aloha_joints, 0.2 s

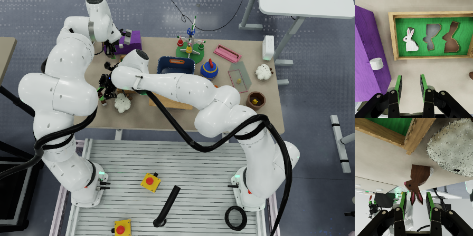R joints 48 51 14 -69 44 140 87, 383 369 75, -24 67 -70, -89 -44 -12, 43. L joints -43 18 39 -106 -12 120 90, 612 326 113, 2 0 -100, -100 -4 -2, 41. Camera -184 -23 1149, 39 0 -92, 3 -100 2
[-0.753, 0.308, 0.682, -1.848, -0.213, 2.102, 1.568, 0.46, 0.836, 0.888, 0.246, -1.202, 0.767, 2.444, 1.523, 0.49]

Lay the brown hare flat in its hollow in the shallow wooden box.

[-0.738, 0.281, 0.675, -1.860, -0.253, 2.094, 1.606, 0.70, 0.838, 0.884, 0.245, -1.209, 0.769, 2.452, 1.527, 0.04]
